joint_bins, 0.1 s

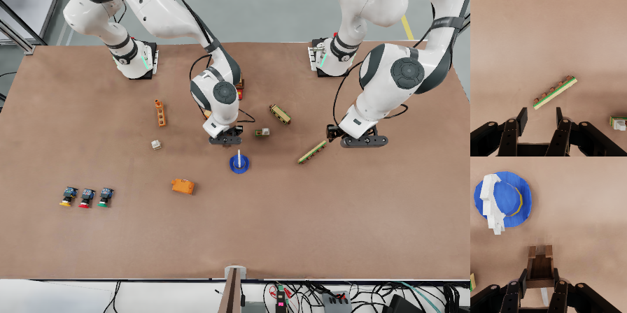R joints 58 37 -10 -98 9 131 44, 422 -31 62, -6 -4 -100, 0 -100 4, 39. L joints -44 1 27 -130 0 131 -17, 502 388 203, 0 -1 -100, 2 -100 1, 46. Camera 826 28 928, -33 -2 -94, 0 100 -2

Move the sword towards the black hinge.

128 128 128 128 129 128 128 1 128 128 128 128 128 128 128 130
